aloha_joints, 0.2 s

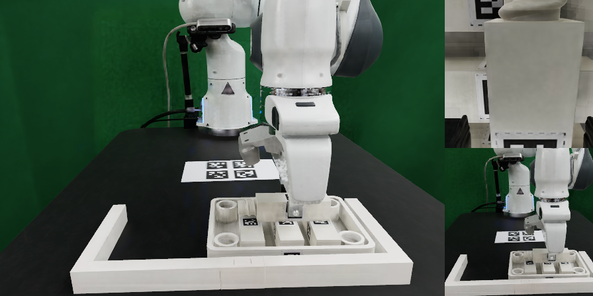R joints 17 37 -13 -116 16 152 -48, 592 29 66, 0 0 -100, -100 10 0, 49. Camera 1021 -97 274, -95 7 -29, 9 100 -2
[0.297, 0.643, -0.232, -2.020, 0.276, 2.649, -0.833, 0.61]

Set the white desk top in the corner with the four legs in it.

[0.324, 0.562, -0.263, -2.055, 0.254, 2.600, -0.818, 0.63]
